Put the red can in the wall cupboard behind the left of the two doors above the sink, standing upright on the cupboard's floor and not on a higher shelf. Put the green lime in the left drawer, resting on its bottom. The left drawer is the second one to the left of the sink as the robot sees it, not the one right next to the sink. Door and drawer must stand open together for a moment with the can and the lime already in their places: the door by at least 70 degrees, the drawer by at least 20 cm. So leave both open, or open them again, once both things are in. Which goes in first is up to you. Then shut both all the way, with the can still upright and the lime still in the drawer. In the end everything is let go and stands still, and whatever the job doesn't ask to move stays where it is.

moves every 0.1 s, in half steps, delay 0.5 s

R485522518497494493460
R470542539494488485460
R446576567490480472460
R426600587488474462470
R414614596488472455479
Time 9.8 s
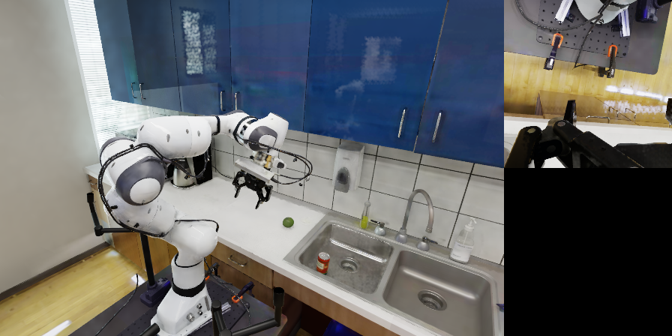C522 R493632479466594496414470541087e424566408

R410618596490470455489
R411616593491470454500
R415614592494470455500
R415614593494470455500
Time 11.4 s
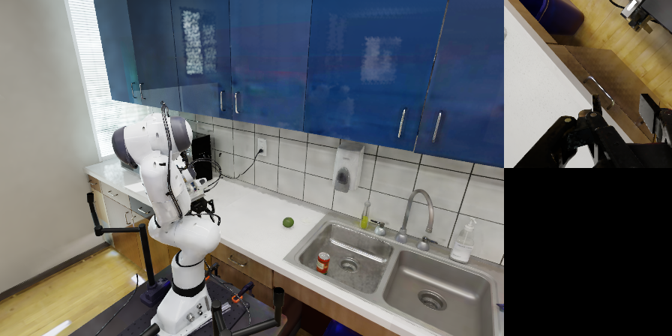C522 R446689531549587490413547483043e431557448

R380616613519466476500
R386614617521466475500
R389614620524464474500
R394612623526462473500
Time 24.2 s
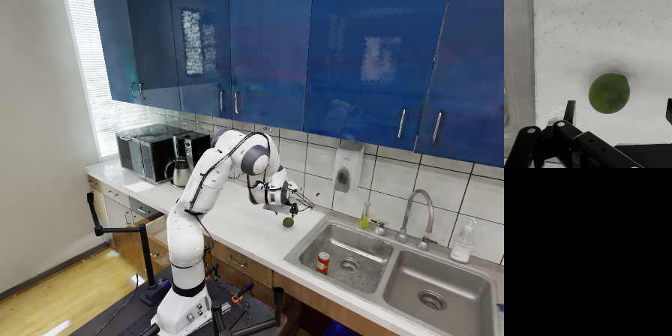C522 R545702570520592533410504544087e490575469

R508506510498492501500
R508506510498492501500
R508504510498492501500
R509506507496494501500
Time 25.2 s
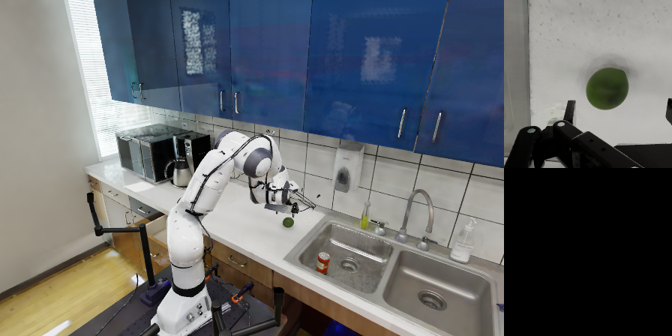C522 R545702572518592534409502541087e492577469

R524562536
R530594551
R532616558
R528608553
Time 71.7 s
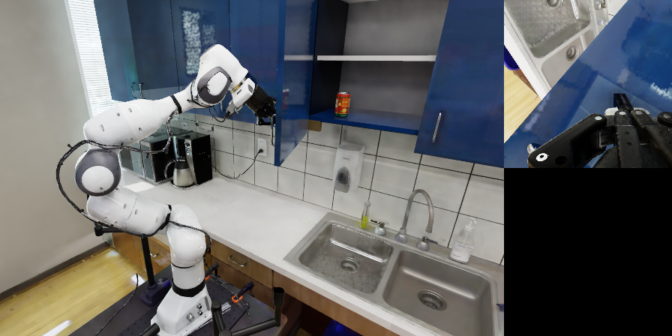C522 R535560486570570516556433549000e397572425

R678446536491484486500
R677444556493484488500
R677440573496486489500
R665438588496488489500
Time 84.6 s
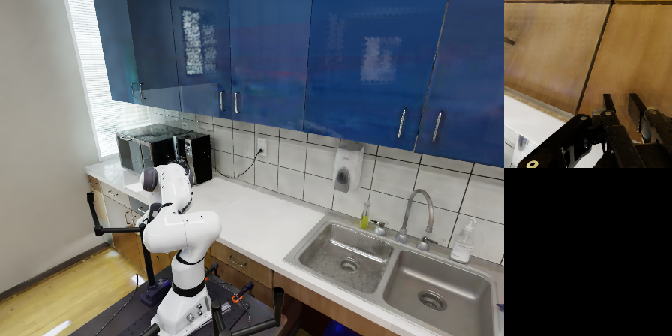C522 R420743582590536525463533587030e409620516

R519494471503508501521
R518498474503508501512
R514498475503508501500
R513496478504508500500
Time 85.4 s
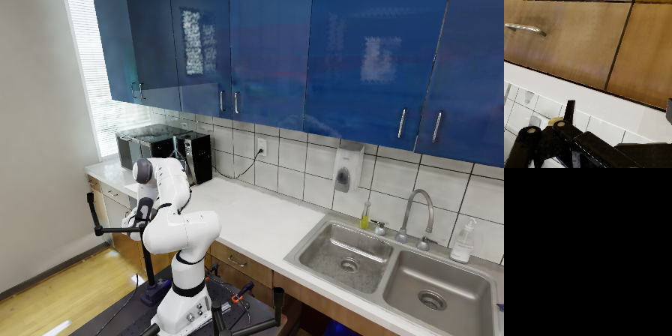C522 R413733572590535527461533586087e407611512

R513496478503508501500
R513496478503508501500
R513496478503508501500
R513496478503508501500
R510496481503506501500
R506496487
R501496491
R500496494
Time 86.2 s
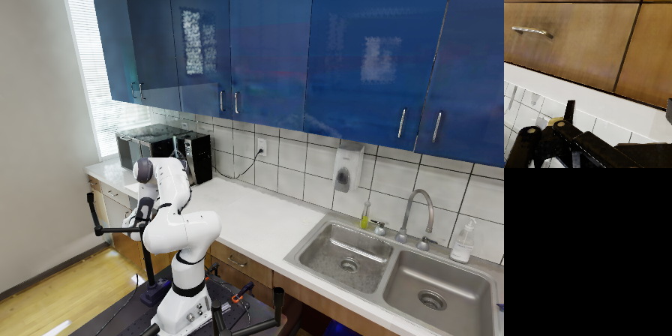C522 R415733570590535525464532587087e407610512

done
